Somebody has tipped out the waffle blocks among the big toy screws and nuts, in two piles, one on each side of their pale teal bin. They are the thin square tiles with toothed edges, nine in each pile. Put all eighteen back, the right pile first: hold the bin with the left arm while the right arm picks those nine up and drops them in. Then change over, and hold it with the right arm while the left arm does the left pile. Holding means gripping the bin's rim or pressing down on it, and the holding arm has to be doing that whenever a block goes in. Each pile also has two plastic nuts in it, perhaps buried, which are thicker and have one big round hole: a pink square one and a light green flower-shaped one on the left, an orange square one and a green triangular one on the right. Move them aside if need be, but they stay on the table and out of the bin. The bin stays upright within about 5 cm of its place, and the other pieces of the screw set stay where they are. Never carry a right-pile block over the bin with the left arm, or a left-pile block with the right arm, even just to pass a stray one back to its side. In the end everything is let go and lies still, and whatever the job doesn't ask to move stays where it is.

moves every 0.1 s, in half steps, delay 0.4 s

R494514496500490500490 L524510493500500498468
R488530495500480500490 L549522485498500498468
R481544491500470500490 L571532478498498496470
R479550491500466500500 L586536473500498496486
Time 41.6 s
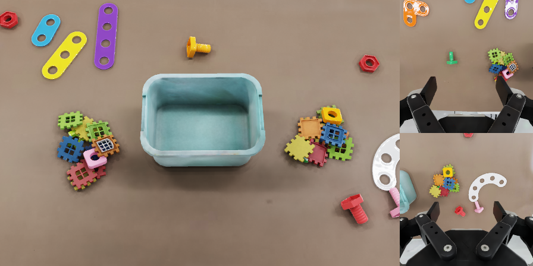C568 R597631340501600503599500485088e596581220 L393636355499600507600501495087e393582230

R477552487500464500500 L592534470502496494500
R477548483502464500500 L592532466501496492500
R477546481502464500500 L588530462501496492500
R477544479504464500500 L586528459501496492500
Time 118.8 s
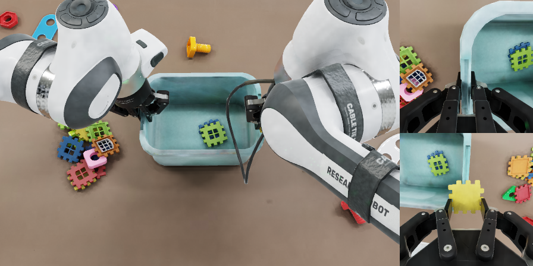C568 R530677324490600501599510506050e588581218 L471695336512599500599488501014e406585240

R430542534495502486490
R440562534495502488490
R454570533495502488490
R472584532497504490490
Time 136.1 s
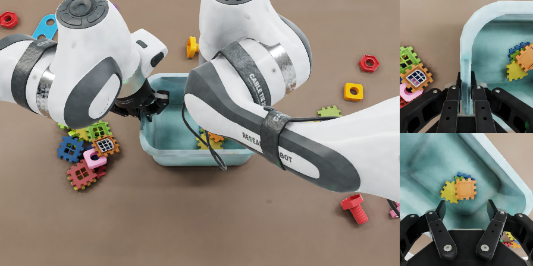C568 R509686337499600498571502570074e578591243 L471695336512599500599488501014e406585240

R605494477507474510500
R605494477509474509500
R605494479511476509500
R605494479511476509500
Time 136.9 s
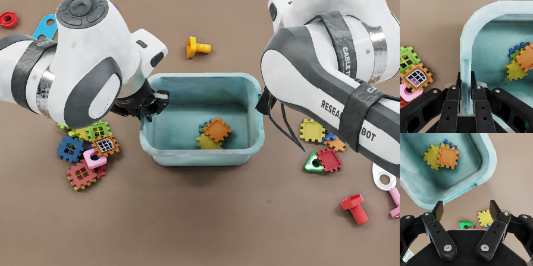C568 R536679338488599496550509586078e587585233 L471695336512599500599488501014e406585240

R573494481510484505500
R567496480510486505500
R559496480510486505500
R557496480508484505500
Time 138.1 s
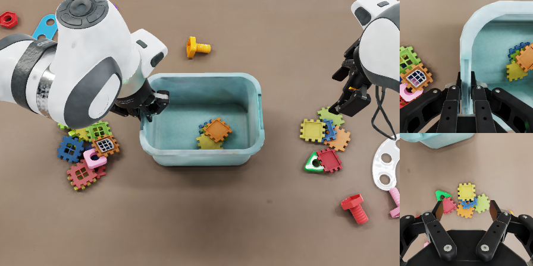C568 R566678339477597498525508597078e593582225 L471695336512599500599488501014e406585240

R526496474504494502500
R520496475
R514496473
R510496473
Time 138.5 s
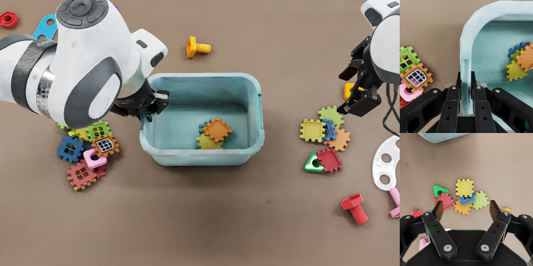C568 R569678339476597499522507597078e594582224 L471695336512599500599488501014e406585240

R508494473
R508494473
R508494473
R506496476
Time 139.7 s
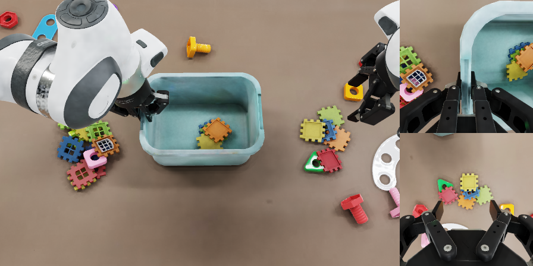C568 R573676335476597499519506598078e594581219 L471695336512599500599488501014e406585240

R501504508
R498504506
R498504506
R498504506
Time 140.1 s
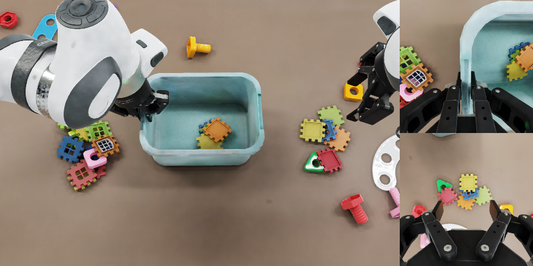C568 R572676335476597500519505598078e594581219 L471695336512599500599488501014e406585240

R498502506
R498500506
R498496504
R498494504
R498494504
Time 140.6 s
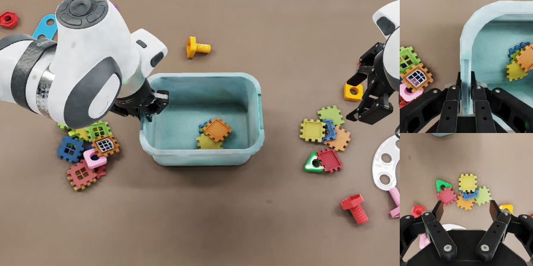C568 R572677336476597500520505598078e594581220 L471695336512599500599488501014e406585240

R500498502
R500500500
hold
hold
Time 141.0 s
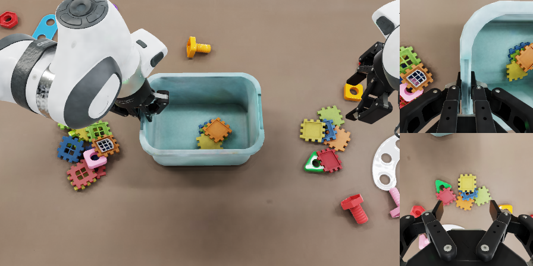C568 R572677336476597500520505598078e594581220 L471695336512599500599488501014e406585240

hold
hold
R500498496
R490526497499502492500
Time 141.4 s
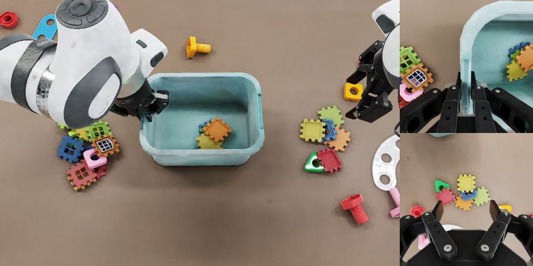C568 R572677337476597500519505598078e594581220 L471695336512599500599488501014e406585240

R482552495499502486500
R474578496499502478500
R474596496500500472500
R474602496502500470500
R476602496504500472500
R482598495504502472500
R486596497504500472500
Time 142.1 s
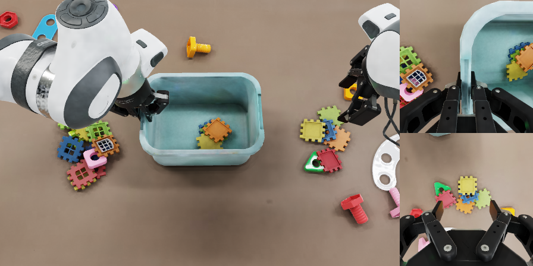C568 R569683336480598498520506598078e594582223 L471695336512599500599488501014e406585240

R492596497505500478500
R496598498505500486500
R502586500505500492500
R508572499506500494500
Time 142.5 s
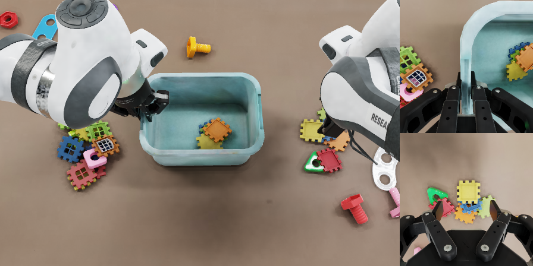C568 R564697336492600497520504598078e592584230 L471695336512599500599488501014e406585240

R508554499506500494500
R510542497506500494500
R510526499506498494500
R508516499508498494500
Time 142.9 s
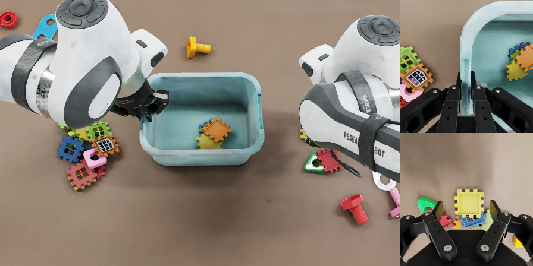C568 R562711336497600497521504598078e591586237 L471694336512599500599488501014e406585240

R508506503508498494494
R508500503508500494494
R508500503506500494494
R508500501506500494500
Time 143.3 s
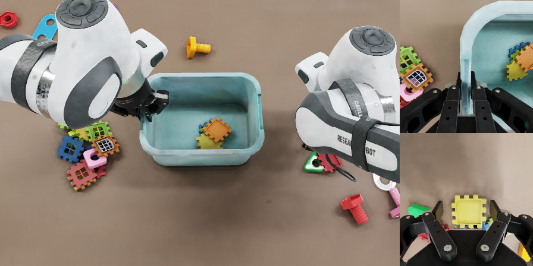C568 R562717336497600496521504598078e591588241 L471694336512599500599488501014e406585240

R508498501506498494494
R508498501506498494494
R508498501506498494489
R506500502506500496494
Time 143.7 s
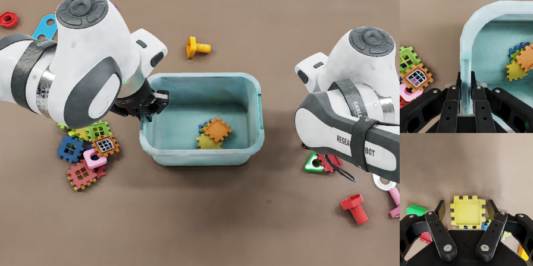C568 R562717336497600497521504598072e591588241 L471694336512599500599488501014e406585240

R504500498504500498470
R504500496502500498475
R504500494502500498477
R503502488500500498485
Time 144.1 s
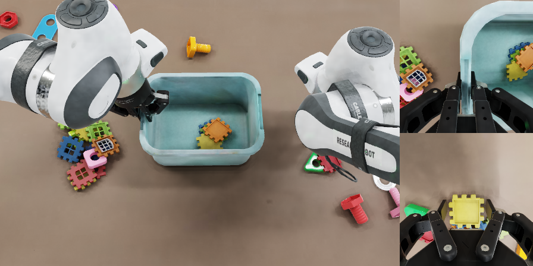C568 R563717337499600498521502598063e591588241 L471694336512599500599488501014e406585240

R503492488498500500485
R503482488498500500485
R509442489498500504490
R513400491498500506490
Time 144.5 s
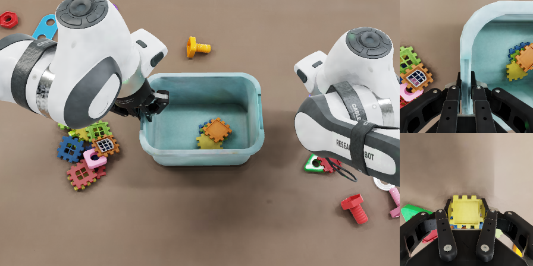C568 R563717338500600500521500598050e590588241 L471694336512599500599488501014e406585240

R526364492499500516490
R534344494500498524490
R542338495500496530490
R544342497498496532490
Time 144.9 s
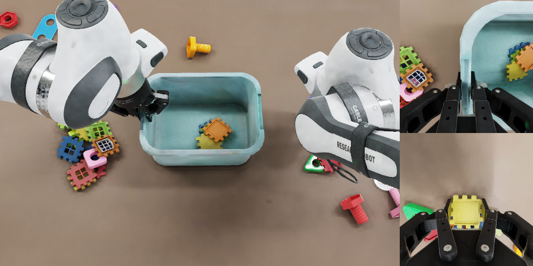C568 R564715337500600500521500598050e591587238 L471694336512599500599488501014e406585240

R540348499498496532490
R534352504498494534490
R516392505500494526490
R502432508499494520490
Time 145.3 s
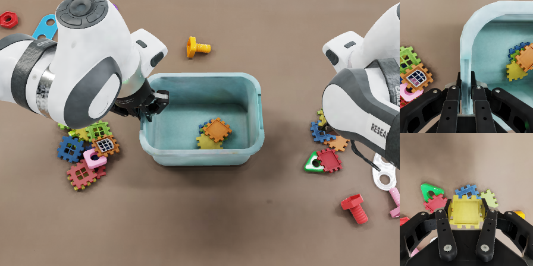C568 R569696336492600501523501597050e592583227 L471694336512599500599488501014e406585240

R488466507499494514490
R480482505499492510490
R482484505499492510490
R482484507499492510490
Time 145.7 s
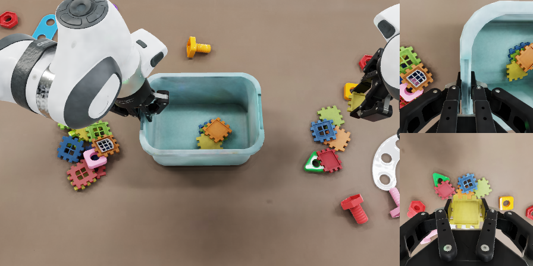C568 R577678335481598501523504597050e594581219 L471694336512599500599488501014e406585240

R485486509501494508490
R493488508500496506490
R497496508
R500502506
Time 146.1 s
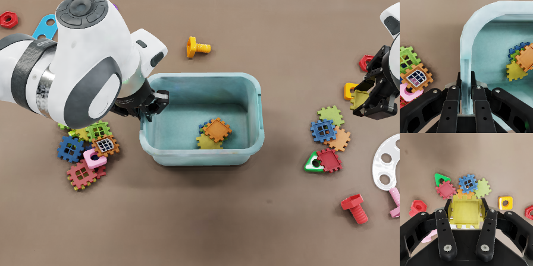C568 R576676335479598500522505597050e594581218 L471694336512599500599488501014e406585240

R500504506
R500506504
R498504502
hold
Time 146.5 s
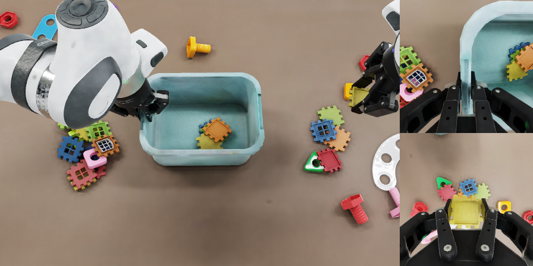C568 R575674336476597500520505598050e594581218 L471694336512599500599488501014e406585240

hold
hold
hold
hold
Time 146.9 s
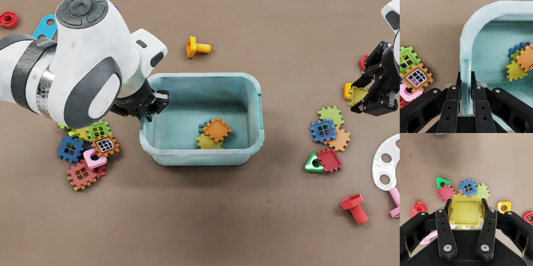C568 R575675336475597499520506598050e594581220 L471695336512599500599488501014e406585240

hold
R472500498500500496490
R442504498501496492490
R424504499501496490490
R410506502501496488490
R410510506503496484490
R423512511505496484490
R423516513505496484490
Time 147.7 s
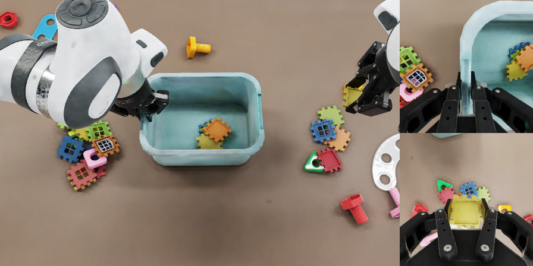C568 R570675336476597499517506598050e594581220 L471695336512599500599488501014e406585240

R421516515505496484490
R425514517505498484490
R419514517505498484490
R417514517505496482490
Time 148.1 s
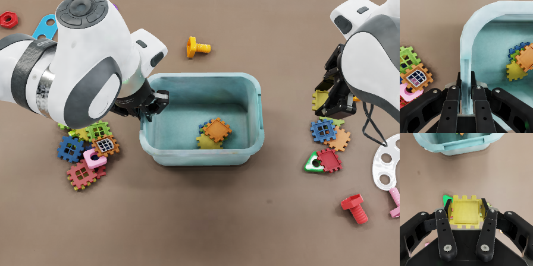C568 R555675334479598498514505599050e592581221 L471695336512599500599488501014e406585240

R421512519505496484490
R417512517505496484490
R415512517505496484490
R419512517503496484490
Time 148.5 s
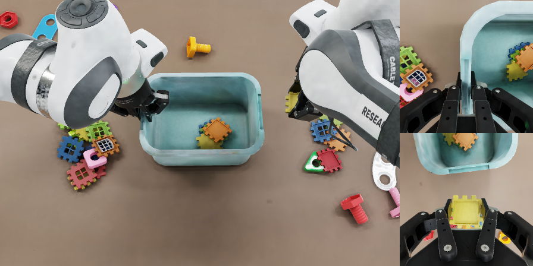C568 R543676334484599498510504599050e589582224 L471695336512599500599488501014e406585240

R415514515503496484490
R413516513503496484490
R419516513503496484490
R427536513503498486490
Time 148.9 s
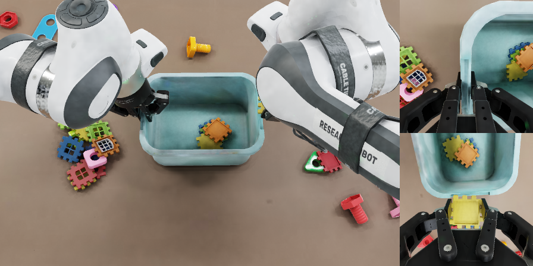C568 R529677334490599499507502600050e586584229 L471695336512599500599488501014e406585240

R435554514501498488490
R447562513501500488490
R465578514503500490490
R479588515505502492490
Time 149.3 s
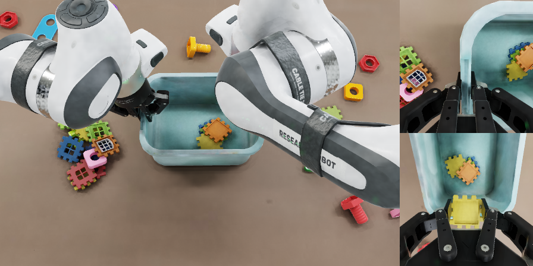C568 R516679334495600499503502600050e583587236 L471695336512599500599488501014e406585240

R487588517508502494490
R495572514508502496490
R499554508508502496490
R502532506508502496520
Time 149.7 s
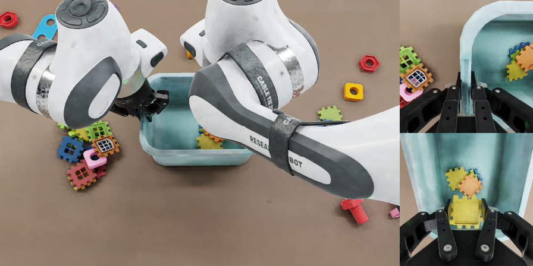C568 R509688334498600496502504600050e579591242 L471695336512599500599488501014e406585240

R504516504510502493520
R506466504510502493520
R506422504510502493511
R526390502510498495500
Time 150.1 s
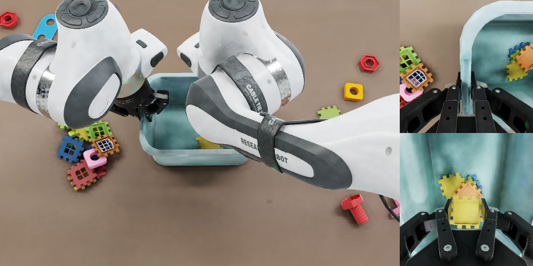C568 R507698335498600495502505600050e578594247 L471695336512599500599488501014e406585240

R546370497508496496500
R574398491506494498507
R593432488504492500507
R597466486502492500507
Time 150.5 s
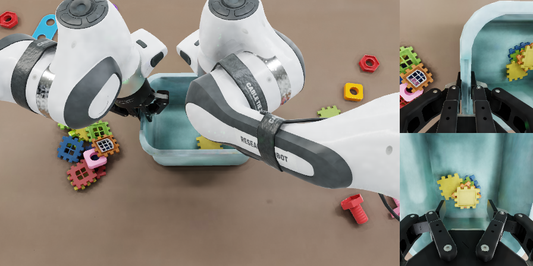C568 R507695336497600496502504600070e578593246 L471695336512599500599488501014e406585240

R603492484502492500500
R605502479502492500500
R601502478502492500500
R601498480504494502500
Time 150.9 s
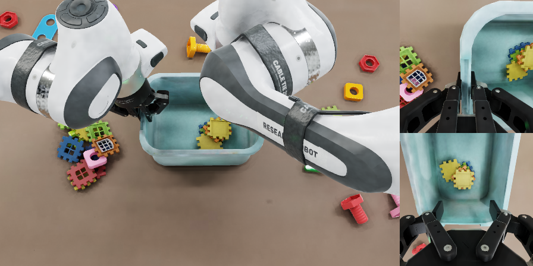C568 R515679338497600499500501600077e582589240 L471695336512599500599488501014e406585240

R603496482506494502500
R599494484508494501500
R601494484508492501500
R601494482508492503500
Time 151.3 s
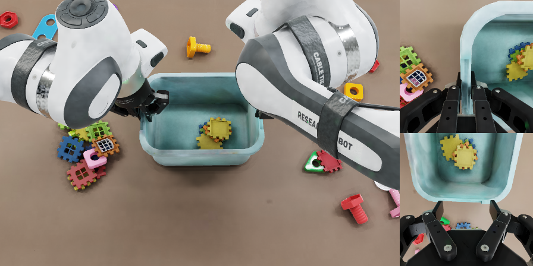C568 R529679338496600497496503600077e585586235 L471695336512599500599488501014e406585240

R595496482508494503500
R599496482508494501500
R597496482506494502500
R591496482506494502500
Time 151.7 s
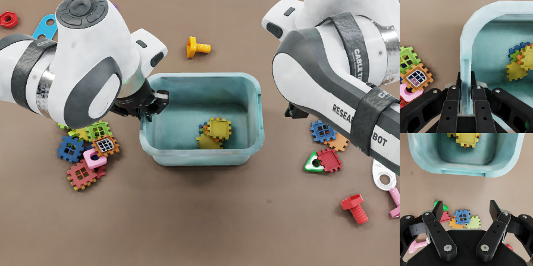C568 R543678338495600497492503600077e588584231 L471695336512599500599488501014e406585240

R567496484506496502500
R557498482506496502500
R547498483506496502500
R543498483506496500500
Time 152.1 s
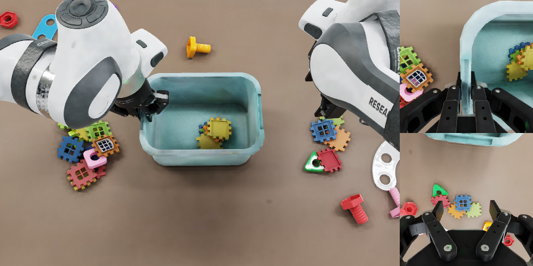C568 R557678338493600497489502599077e591583227 L471695336512599500599488501014e406585240

R541498483506496500500
R537496484506498500500
R533496484506498500500
R531496484506498500500
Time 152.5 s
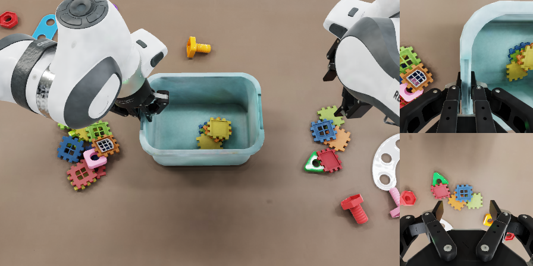C568 R565677338492600497487502599077e592582225 L471695336512599500599488501014e406585240

R529498484
R529498484
R525498482
R519498483
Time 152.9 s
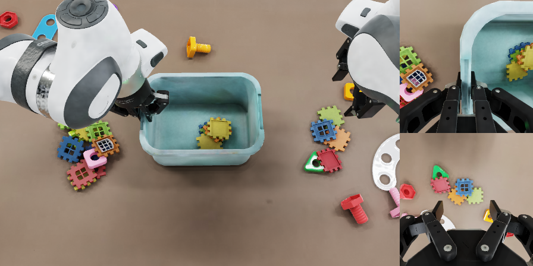C568 R570677338492600497486502599077e593582224 L471695336512599500599488501014e406585240

R513498483
R509498483
R509498483
R509498485
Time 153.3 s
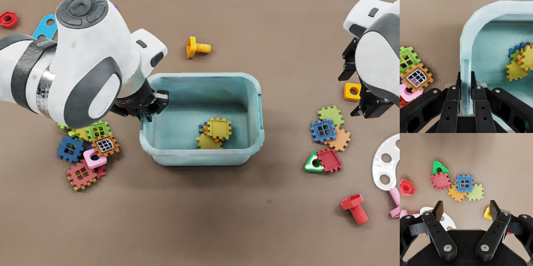C568 R573677338492600497485501599077e593582224 L471695336512599500599488501014e406585240

R505498488
R501498492
hold
R494502502
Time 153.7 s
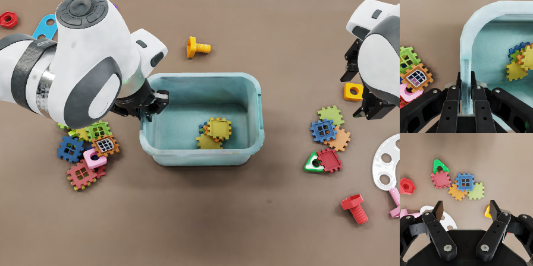C568 R574677337492600498485500599077e593581222 L471695336512599500599488501014e406585240

R496502506
R498502506
R498502506
R498502506
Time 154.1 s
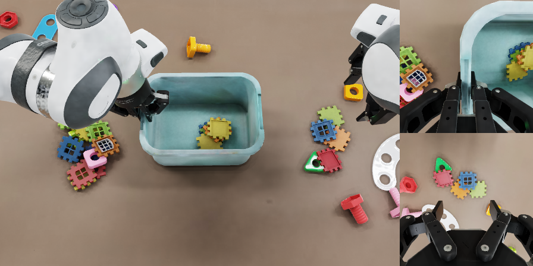C568 R574677335492600500485499599077e593581219 L471695336512599500599488501014e406585240

R498502506
R498502506
R498502506
R498502506
R498502506
R498502506
R498500506
R498500506
R498498504
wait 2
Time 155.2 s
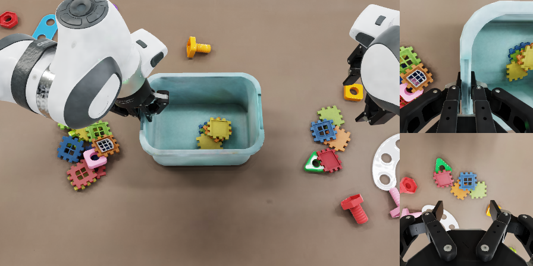C568 R574677335492600500485499599077e593581219 L471695336512599500599488501014e406585240

hold
hold
hold
R502526498
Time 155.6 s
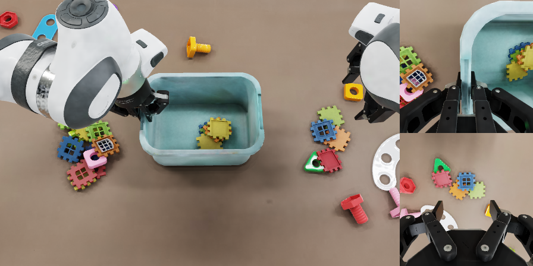C568 R574677336492600500485499599077e593581220 L471695336512599500599488501014e406585240

R502554498500500496500
R502578498500500494500
R502596498499500490500
R504602496501500488500
R508600496501500486500
R508596496503500486500
R508588496503498486500
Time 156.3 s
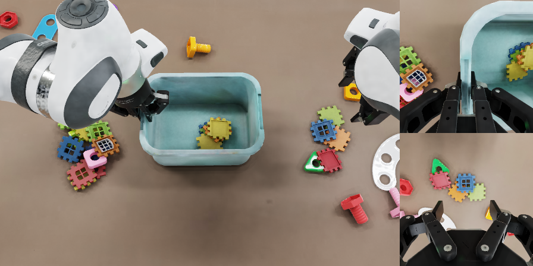C568 R573683337492600499485500599077e593582223 L471695336512599500599488501014e406585240

R508564496503498488500
R508556494503498490500
R508548496503500492500
R508544494504500494500
